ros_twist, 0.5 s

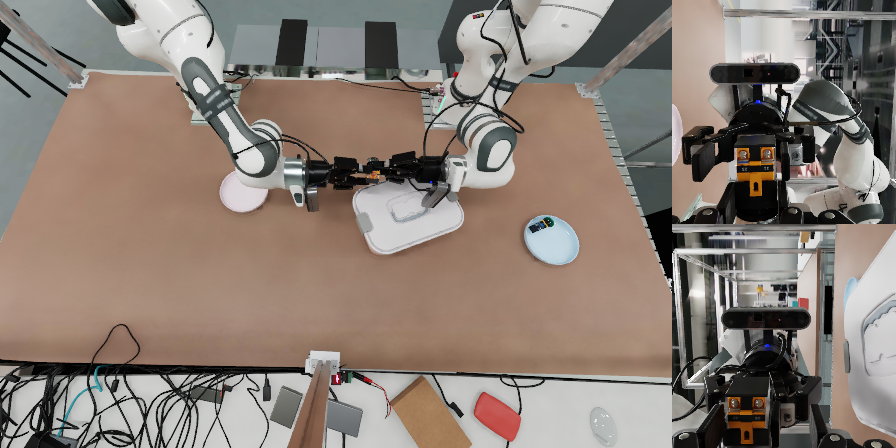R 471 113 295, 1 100 -1, -1 -1 -100, 63. L 454 136 307, -2 -100 1, 0 1 100, 32. Camera 835 27 933, -33 0 -95, -2 100 0

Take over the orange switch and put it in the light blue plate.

right_twist: {linear: {x: 0.000, y: 0.001, z: 0.002}, angular: {x: 0.00, y: -0.01, z: 0.00}}
right_gripper: {position: 0.089}
left_twist: {linear: {x: -0.001, y: -0.001, z: -0.001}, angular: {x: 0.00, y: 0.00, z: 0.00}}
left_gripper: {position: 0.000}
